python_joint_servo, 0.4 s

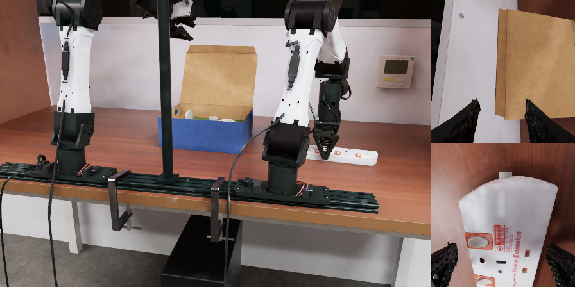R joints -19 107 66 -50 2 -104, 298 -361 24, -2 -2 -100, 99 -10 -2, 88. L joints -11 101 106 -39 27 84, 472 82 340, 63 -59 -51, -61 2 -79, 45. Camera -749 -257 367, 93 19 -31, 20 -98 1
right.servo_j([-0.337, 1.874, 1.155, -0.868, 0.033, -1.809])
right.gripper.move(0.088)
left.servo_j([-0.199, 1.767, 1.845, -0.688, 0.477, 1.471])
left.gripper.move(0.045)

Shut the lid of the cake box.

right.servo_j([-0.336, 1.860, 1.159, -0.876, -0.009, -1.814])
